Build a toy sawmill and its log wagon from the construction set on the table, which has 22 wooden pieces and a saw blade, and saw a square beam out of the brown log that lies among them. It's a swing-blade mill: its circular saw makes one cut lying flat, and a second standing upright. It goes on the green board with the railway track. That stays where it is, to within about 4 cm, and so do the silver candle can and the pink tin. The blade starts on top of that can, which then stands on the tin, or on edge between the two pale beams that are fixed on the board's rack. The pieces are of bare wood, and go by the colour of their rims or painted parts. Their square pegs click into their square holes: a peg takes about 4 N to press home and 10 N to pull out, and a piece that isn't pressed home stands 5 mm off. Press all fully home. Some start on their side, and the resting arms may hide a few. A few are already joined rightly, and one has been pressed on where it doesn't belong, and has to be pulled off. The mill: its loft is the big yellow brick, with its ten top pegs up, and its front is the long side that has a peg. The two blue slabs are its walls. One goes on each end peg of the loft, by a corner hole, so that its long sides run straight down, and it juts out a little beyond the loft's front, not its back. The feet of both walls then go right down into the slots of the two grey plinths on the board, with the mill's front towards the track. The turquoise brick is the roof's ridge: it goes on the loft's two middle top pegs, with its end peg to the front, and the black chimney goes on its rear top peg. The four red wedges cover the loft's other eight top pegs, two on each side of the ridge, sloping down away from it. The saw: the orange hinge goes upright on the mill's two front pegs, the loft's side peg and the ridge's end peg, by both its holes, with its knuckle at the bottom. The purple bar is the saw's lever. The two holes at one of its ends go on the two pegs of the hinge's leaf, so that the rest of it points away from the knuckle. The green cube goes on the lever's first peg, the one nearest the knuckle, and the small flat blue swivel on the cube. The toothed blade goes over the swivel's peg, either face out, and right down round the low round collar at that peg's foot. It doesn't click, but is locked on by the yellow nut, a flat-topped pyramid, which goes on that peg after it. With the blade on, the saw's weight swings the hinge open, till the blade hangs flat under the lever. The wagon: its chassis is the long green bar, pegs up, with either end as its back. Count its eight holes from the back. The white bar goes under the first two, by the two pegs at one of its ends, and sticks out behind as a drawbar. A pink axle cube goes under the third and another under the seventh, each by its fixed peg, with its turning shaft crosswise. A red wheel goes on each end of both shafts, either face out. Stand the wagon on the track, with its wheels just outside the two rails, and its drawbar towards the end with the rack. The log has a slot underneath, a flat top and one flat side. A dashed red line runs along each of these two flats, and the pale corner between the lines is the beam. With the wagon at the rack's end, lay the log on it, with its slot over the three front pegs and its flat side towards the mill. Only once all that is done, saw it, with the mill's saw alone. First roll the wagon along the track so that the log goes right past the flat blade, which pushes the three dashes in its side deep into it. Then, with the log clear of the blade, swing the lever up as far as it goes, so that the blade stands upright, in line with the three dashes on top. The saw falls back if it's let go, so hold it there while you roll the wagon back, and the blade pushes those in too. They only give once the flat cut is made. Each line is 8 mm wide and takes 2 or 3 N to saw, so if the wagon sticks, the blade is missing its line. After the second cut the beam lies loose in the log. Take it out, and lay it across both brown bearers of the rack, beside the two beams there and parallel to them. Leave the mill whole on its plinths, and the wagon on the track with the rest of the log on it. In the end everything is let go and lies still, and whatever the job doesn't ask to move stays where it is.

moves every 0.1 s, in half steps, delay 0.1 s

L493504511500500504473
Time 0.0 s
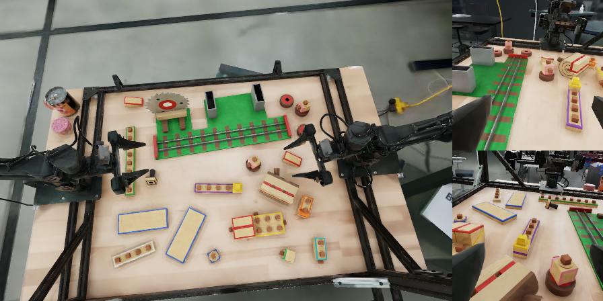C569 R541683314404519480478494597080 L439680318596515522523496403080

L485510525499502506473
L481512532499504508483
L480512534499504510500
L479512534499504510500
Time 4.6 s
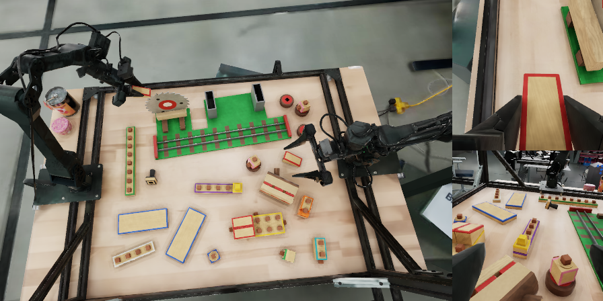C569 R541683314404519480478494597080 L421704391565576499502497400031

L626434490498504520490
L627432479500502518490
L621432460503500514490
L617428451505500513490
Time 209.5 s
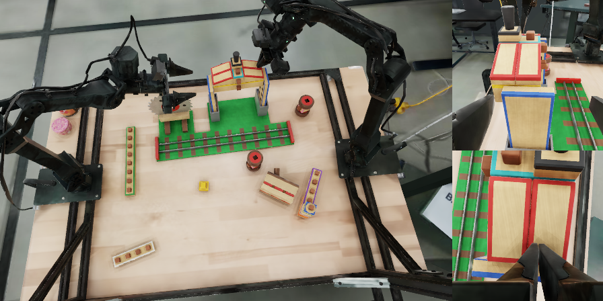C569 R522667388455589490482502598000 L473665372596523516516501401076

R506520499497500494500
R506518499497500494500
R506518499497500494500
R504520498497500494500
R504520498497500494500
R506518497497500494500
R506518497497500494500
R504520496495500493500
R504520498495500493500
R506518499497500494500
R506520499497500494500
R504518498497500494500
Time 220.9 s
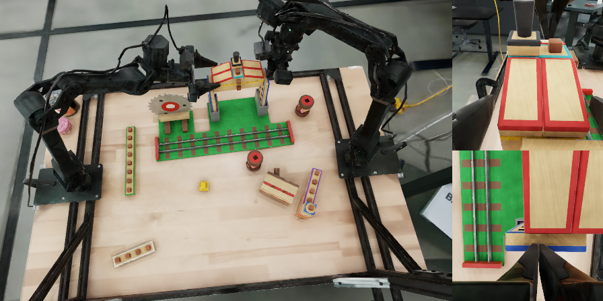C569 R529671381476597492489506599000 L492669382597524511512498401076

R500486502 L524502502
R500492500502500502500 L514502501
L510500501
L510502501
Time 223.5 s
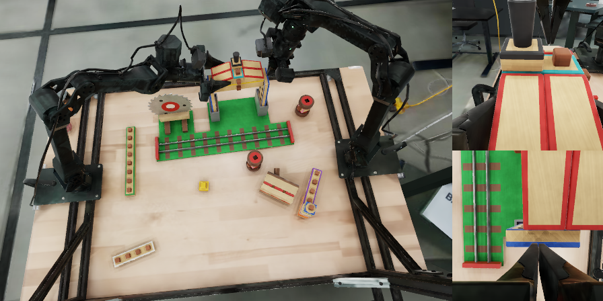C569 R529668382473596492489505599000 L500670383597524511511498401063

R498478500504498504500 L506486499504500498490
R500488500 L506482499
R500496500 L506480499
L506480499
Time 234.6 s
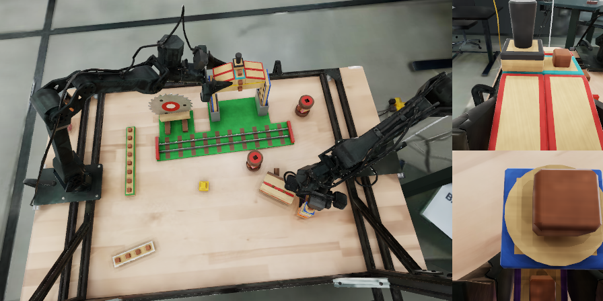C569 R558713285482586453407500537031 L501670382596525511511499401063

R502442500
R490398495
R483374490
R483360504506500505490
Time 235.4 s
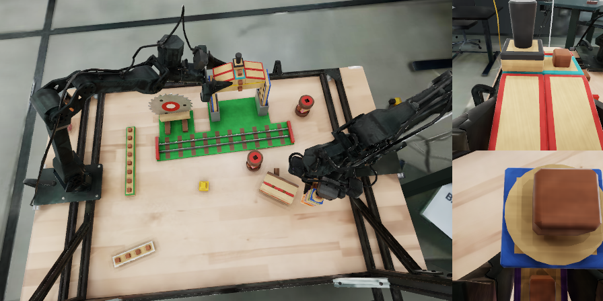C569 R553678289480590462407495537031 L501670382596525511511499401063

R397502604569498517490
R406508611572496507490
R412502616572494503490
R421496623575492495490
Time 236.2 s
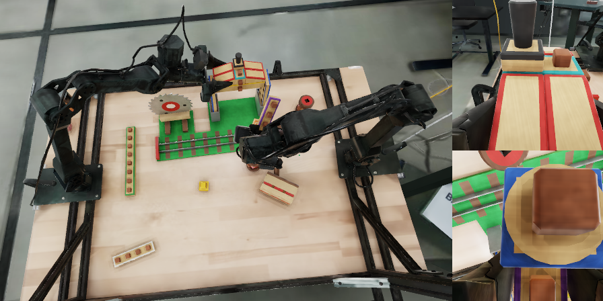C569 R517676338477579557404473500031 L501670382596525511511499401063

R453474632579496454490
R467484605551498469490
R482494581525500486490
R492502539508500497490
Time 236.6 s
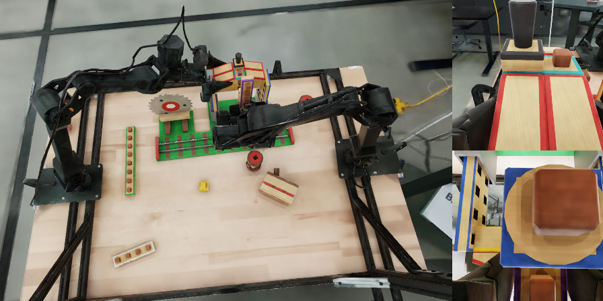C569 R510673361491552585401500489031 L501670382596525511511499401063

R497500514
hold
hold
hold
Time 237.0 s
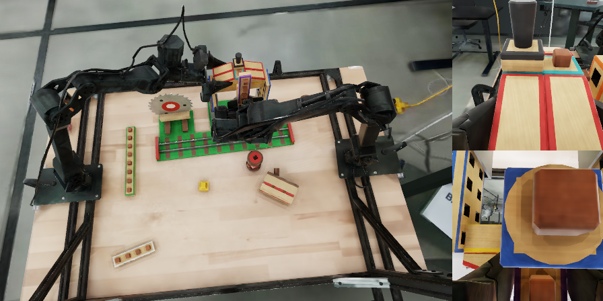C569 R509674365491550586401501489031 L501670382596525511511499401063

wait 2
R498498504
R497500510500498502490
R497500510
R499500510
R499496506
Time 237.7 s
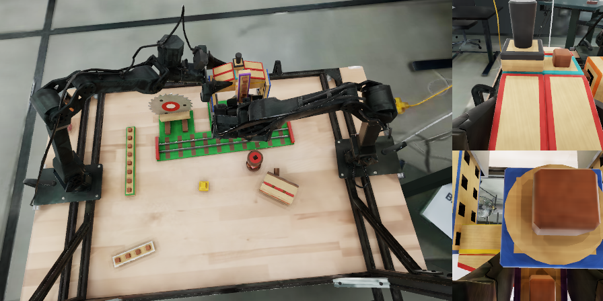C569 R508674366490550586401500488031 L501670382596525511511499401063

hold
R498498500
R496502500
R498502500
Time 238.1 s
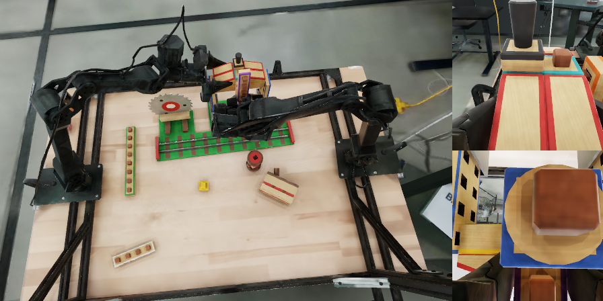C569 R508674367490550586401500488031 L501670382596525511511499401063

R502504502
R504502502
R506498503
R502496502
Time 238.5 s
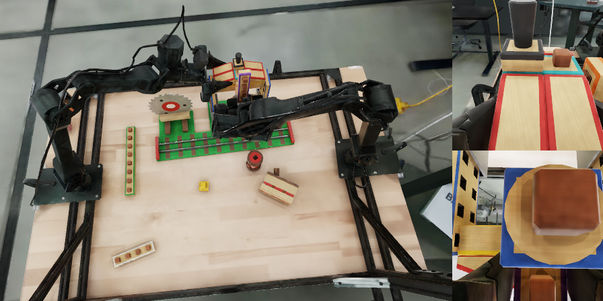C569 R508674367490550586401500488031 L501670382596525511511499401063

R498494500
R498498502
R498500504
R500502504
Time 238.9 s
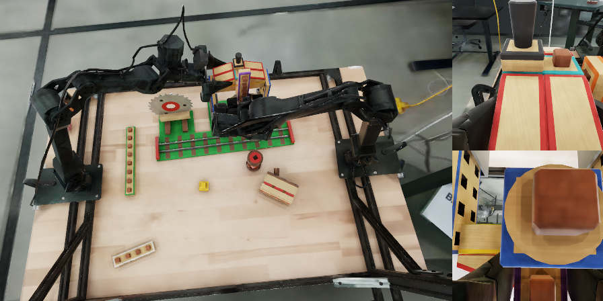C569 R508674367490551586401500488031 L501670382596525511511499401063

R500500502
hold
hold
hold
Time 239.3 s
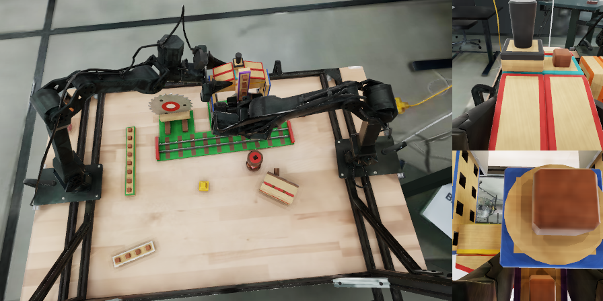C569 R508674368490550586401500489031 L501670382596525511511499401063

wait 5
R501498506 L503502494
R501498510502502500490 L505502486500504500490
R501498508 L503504488
R501498508 L503506488498506502490
R501496510 L506504484498506502490
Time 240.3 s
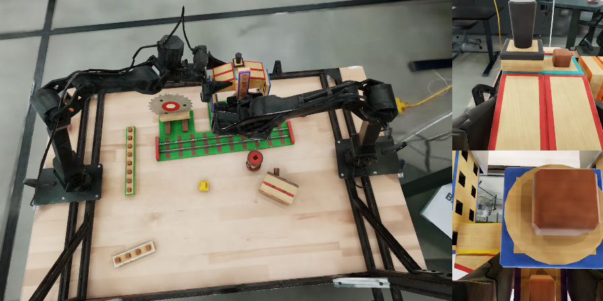C569 R508674368490550586401500488031 L501670382596525511512500401063

R503498512 L508504483498506500490
R501496512 L508504481498508500490
R503496512502502500490 L508504479498508500490
R503496512 L508506477498508500490
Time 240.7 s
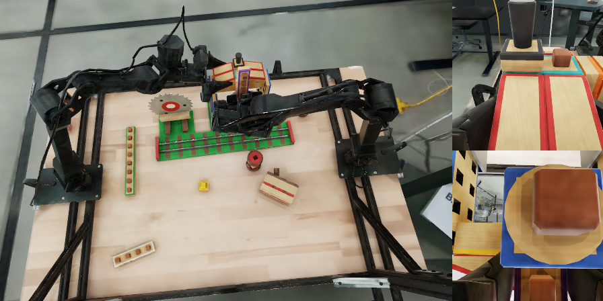C569 R508674369490550586401500488031 L501670382596525511511500401063

R503498512 L511502475498508500490
R503498510 L508504477498508502490
R503496510 L508502477498508500490
R501496510 L508502479498508500490
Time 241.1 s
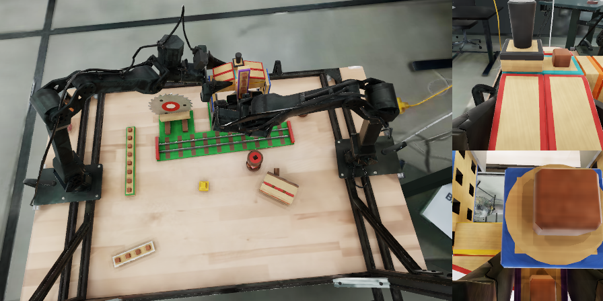C569 R508674369489550586401500488031 L501670382596525511512500401063

R501496510 L508504479498508500490
R503496510 L508504479498508500490
R503498508 L508502479498508500490
R503498510 L508502477500508500490
R503498510 L508502477498508500490
R503496508 L508504479498508500490
R503498508 L510504477500508500490
R503498510 L508504477498508500490
R503498510 L508504479498508500490
R503498508 L508506477498508502490
R503498508 L508504477498508502490
R500500502 L505504486500504500490
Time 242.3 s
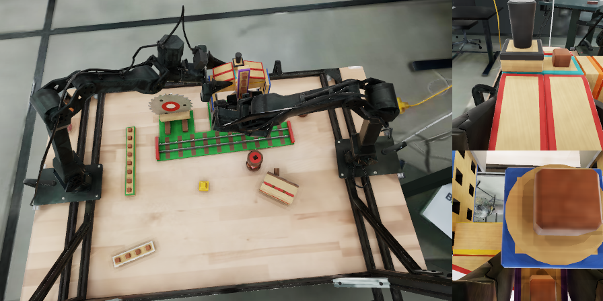C569 R508674369489550586401500487031 L501670382596525511512499401063

R499504492498500500490 L502502498500500500490
R499502494 L499502506500498500490
L497502512502496500490
R498502500500500500515 L497500508
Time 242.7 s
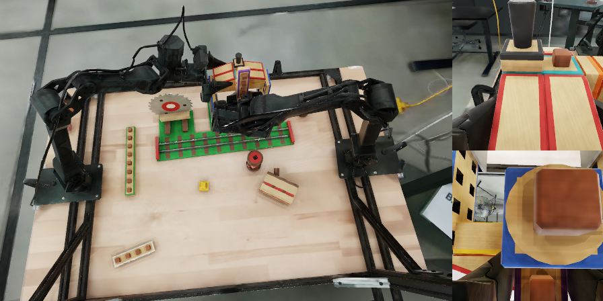C569 R508674369490550586401500488031 L501670382596525511511500401063

R498500500500500500515 L498502504
R500500500500500500513 L500504502
L500504502
L500504502
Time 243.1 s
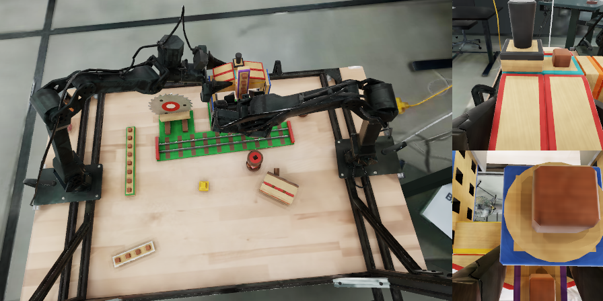C569 R508674369490550586401500488044 L501670382596525511511500401063

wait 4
R502488482 L500504502
R504478462
R505472450 L500502500500500500515
R509472451 L500502502500500500515
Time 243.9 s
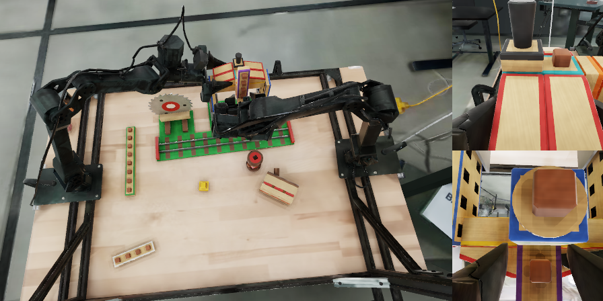C569 R508672366490550586401501488044 L501670382596525511511500401063

R505484470 L500504502500500502513
R501492490
R483484488488506521509 L473496493
R469470473476512544509 L445490488
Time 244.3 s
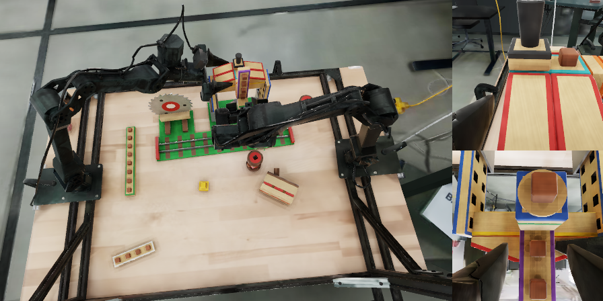C569 R509668359490550586401499489046 L500670383596526512512500401076

R457452451461522566506 L429484489
R450440439452528578500 L426478493
R453434431444532579500 L456478496
R459436428438534574500 L486486497
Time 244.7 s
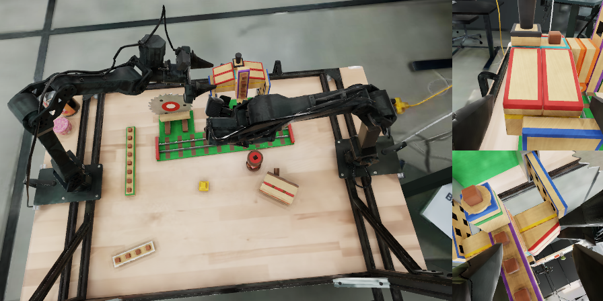C569 R501660351479562576408461507053 L488670381596527511512499401076

R456460421435534570500 L482492496499500510500
R450484417433536568500 L462492494498500524500
R438536419436532560500 L445492490499500534500
R427574422438530554500 L439494490498500540500
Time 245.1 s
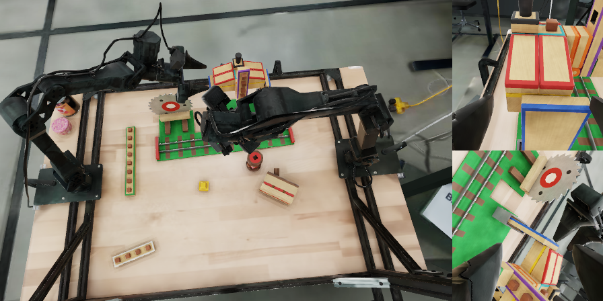C569 R491653334458575551448434555053 L481670379592538510512498401076

R439612428446524541500 L433494489496500544500
R453620431448522535500 L429494489495500546500
R472628435447522529500 L423496486495500548460
R486628436443522528500 L417496484495500552460
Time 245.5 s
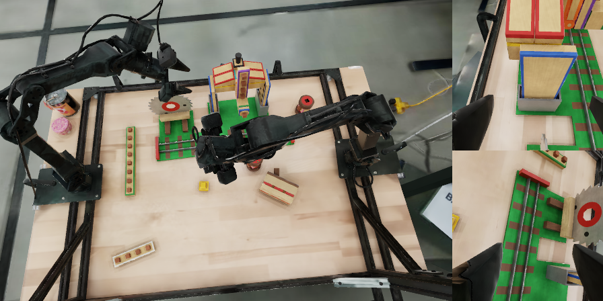C569 R480674320444577531479450584053 L467670377575566507512498401070

R508628437439520526500 L407496483494502558460
R524626436435520526500 L401496484494502564480
R535600449444514518500 L407496487494500560492
R538574464456512514500 L419496488495500552500
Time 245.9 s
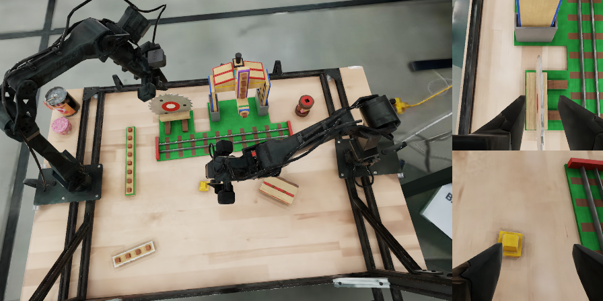C569 R483700308433574510499486599053 L448671373542591502510497401025

R522534480477506508500 L456494494499500526500
R507510495492502503500 L486494501501500508500
L502496504
L502494504
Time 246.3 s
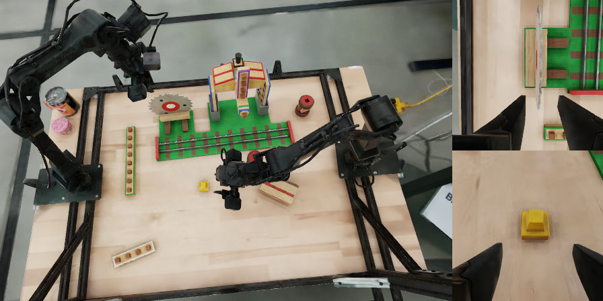C569 R487706305430572502504501600053 L440671372524597500510498401025

L502494502
L504492502
L504494502
hold
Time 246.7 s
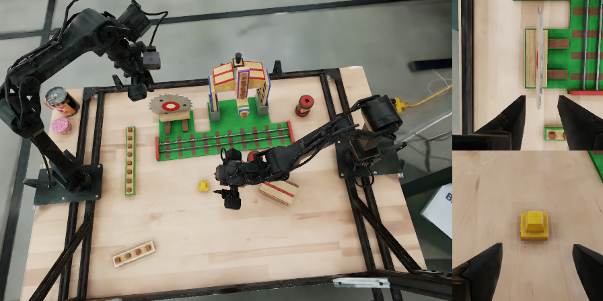C569 R486706305430571502504501600053 L440670372525597500510498401025

hold
hold
R480520500 L508528497
R460538500 L516554498498498500500
R454544501500500500491 L520564498498498500490
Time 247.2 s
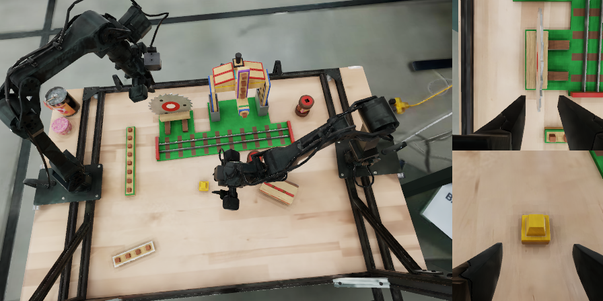C569 R484708305430571502504501600053 L441673372525597501511498401025

R456542502500500500491 L518558500500500498490
R464534500500500500494 L514546499500500500494
R474526499 L510538501
R486514501500500500460 L506518501500500500484
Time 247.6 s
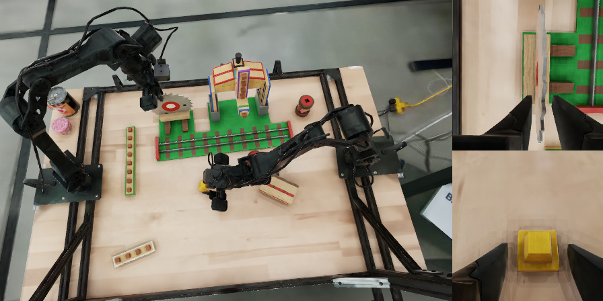C569 R476716305430571502505501600045 L445683372526597500511497401016

R496504500500500500460 L500506500500500500484
R500502500500500500468 L498500500500500500494
R500502500500500500470
R500500500500500500470
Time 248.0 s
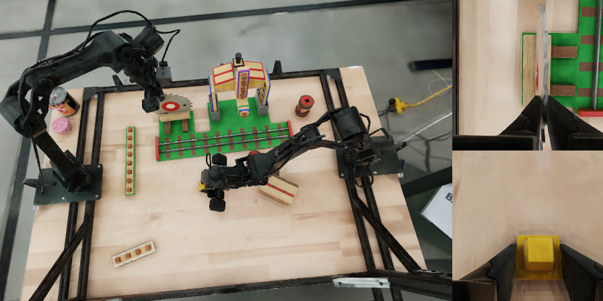C569 R475717305430571502504501600030 L445685372525597500511497401003

R500500500500500500470
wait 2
R502472500 L500474500
R502444502 L500446500
R506424505506498501490 L500430500
R511418507510496501490 L500426498
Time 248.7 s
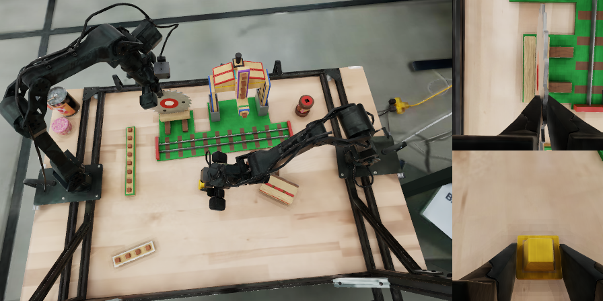C569 R475711305430571502504501600030 L445679372525597500512497401003

R555428530543486496490 L531430471501516494497
R597440554575478493490 L562432444503532486497
R609428551592472487490 L581440414504544480497
R599408536592470483490 L582444400504548480497
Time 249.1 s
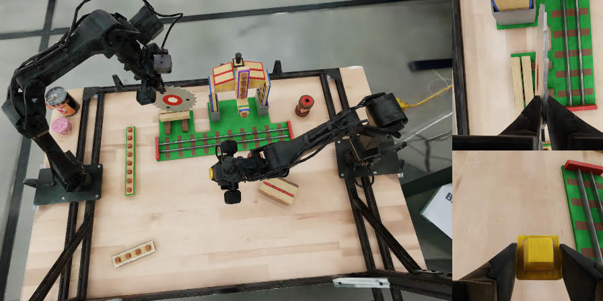C569 R487696312431570518491467594030 L453665364531595497498498400003

R566378505576476485490 L585446396503540474497
R542366482562480486490 L587444396503530466497
R537354476549484491490 L591456431498498456497
R544356478545484490490 L596466461495472447497
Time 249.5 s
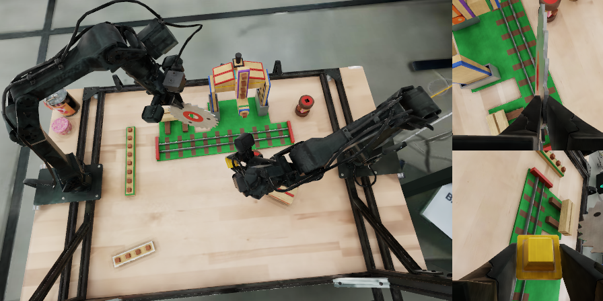C569 R499671312432562539471429564031 L470654344548587490474503403003

R555362491547484489490 L589476491487452446497
R562362500550484487490 L580478504485448448497
R546422525556480461490 L554474503473452445497
R526478543562480438490 L533466495466458440497
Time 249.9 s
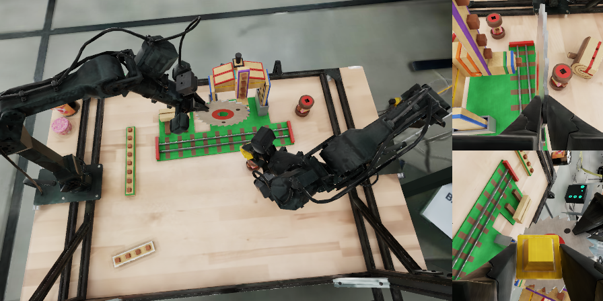C569 R508647310432554549460416537031 L485650341573568502502501400003

R500552560559482417490 L519470490464470440497
R486594563549484408490 L515480491466476442497
R488618575536488403490 L524520498486486454497
R500616578526488402490 L536554506503492466497
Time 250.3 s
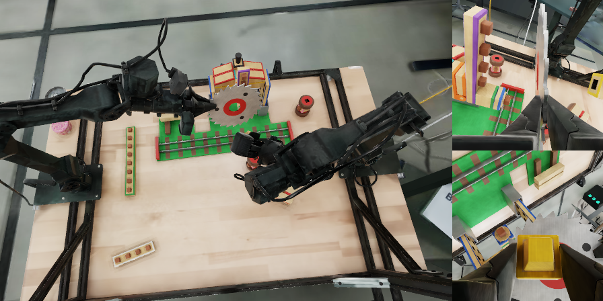C569 R510655322460565565414449498031 L491646340594532512522471407003

R510594565514490419490 L537598514527504491497
R513570552506492436490 L534624520543514510497
R508534525503496468490 L522612518543514514497
R503512508501498488490 L513590511535512512497
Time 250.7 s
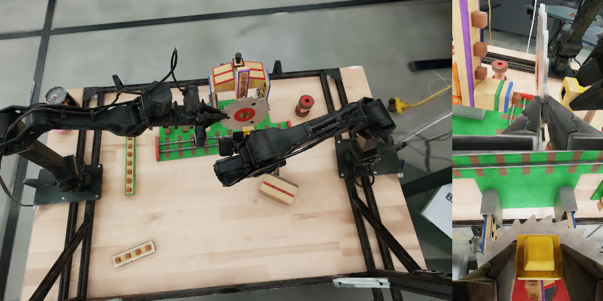C569 R512672334492571570401498490030 L498665343596525513516488402003

L506542505518506504497
L502514500506502501497
hold
hold
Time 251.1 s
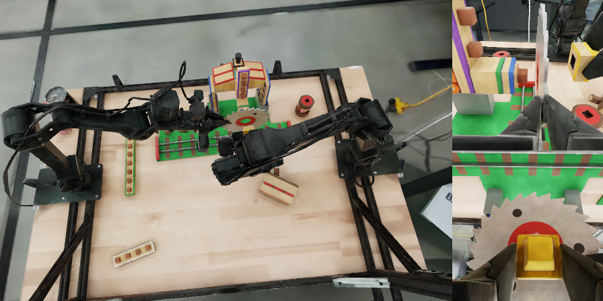C569 R512673335493571570401501489030 L499674344596527512512500401003

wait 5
L499498512
L498498524504500500497
L497498528
L498500524
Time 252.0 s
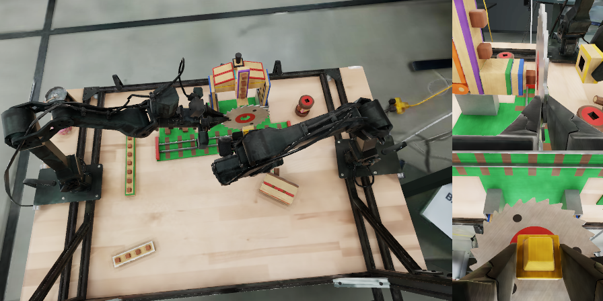C569 R512673335493571570401501489030 L499673346596526512513500401003

L499500514
L499500508
R497506510 L500500504
R496512520 L498500504
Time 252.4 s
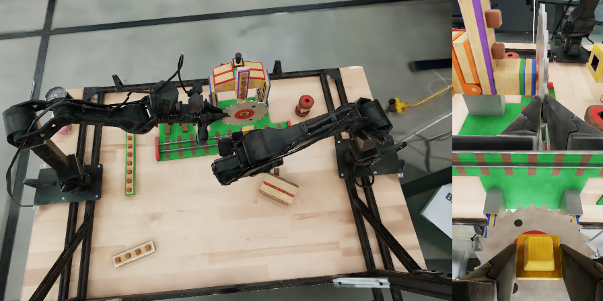C569 R512673335493571570401501489030 L498673350596526512513501401003

R497516526502500500490 L500500502
R498516522 L502500502
R499510514 L504500500
R499508512 L502500500
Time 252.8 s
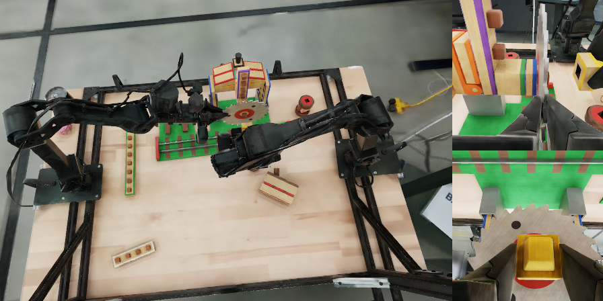C569 R511676339493571570401500489031 L498673350596526512513501401003

R499506512502500500490
R499506510
R499506510 L500500500
R501506510 L498500502
